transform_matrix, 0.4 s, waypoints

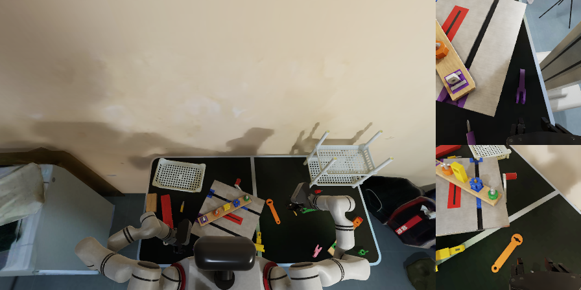R 345 -332 153, 30 32 -90, 84 -53 9, 43. L 150 183 89, -12 -27 -95, -99 14 8, 35. Camera -12 21 1329, 50 0 -87, 0 -100 0
right matrix: 0.446 0.844 0.299 0.345 0.785 -0.529 0.321 -0.332 0.429 0.091 -0.899 0.153; gripper: 0.043
left matrix: -0.113 -0.987 -0.116 0.150 -0.951 0.141 -0.274 0.183 0.286 0.080 -0.955 0.089; gripper: 0.035

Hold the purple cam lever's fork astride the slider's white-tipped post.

right matrix: 0.446 0.844 0.299 0.345 0.786 -0.529 0.321 -0.332 0.429 0.092 -0.899 0.153; gripper: 0.044
left matrix: -0.238 -0.959 -0.152 0.154 -0.823 0.282 -0.493 0.154 0.516 0.008 -0.857 0.053; gripper: 0.036
